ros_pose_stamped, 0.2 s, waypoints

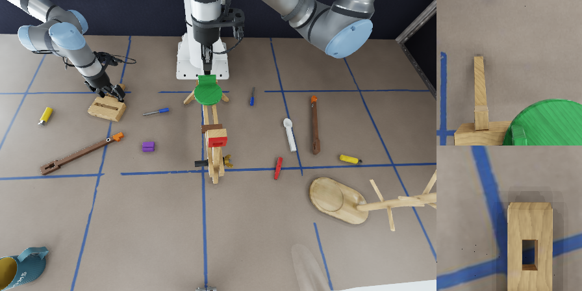R 249 -405 12, 0 -1 -100, 30 95 -1, 83. L 314 19 246, 0 1 -100, 100 0 0, 22. Camera 807 5 703, -41 7 -91, 6 100 5
right_pose: {position: {x: 0.2494, y: -0.4053, z: 0.0117}, orientation: {x: 0.152, y: 0.988, z: -0.003, w: 0.002}}
right_gripper: {position: 0.0828}
left_pose: {position: {x: 0.3136, y: 0.0187, z: 0.2464}, orientation: {x: -0.707, y: -0.707, z: -0.003, w: 0.002}}
left_gripper: {position: 0.0220}

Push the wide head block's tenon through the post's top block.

right_pose: {position: {x: 0.2501, y: -0.4034, z: 0.0115}, orientation: {x: 0.152, y: 0.988, z: -0.002, w: 0.003}}
right_gripper: {position: 0.0428}
left_pose: {position: {x: 0.3136, y: 0.0186, z: 0.2465}, orientation: {x: -0.707, y: -0.707, z: -0.003, w: 0.002}}
left_gripper: {position: 0.0219}
